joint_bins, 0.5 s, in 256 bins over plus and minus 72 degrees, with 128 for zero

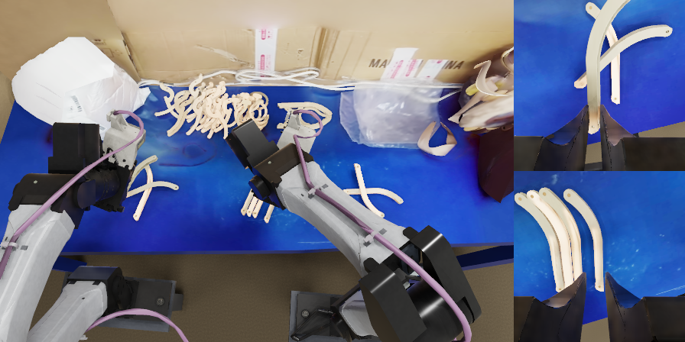R joints 40 89 55 -45 18 57, 230 -66 56, 34 -11 -93, -32 -95 0, 18. L joints 3 57 37 -46 4 20, 197 240 81, 41 -6 -91, -29 -96 -7, 10. Camera 11 -41 815, 33 2 -94, 8 -100 1

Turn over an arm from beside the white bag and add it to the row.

126 102 99 168 96 165 83 158 167 151 89 182 122 0
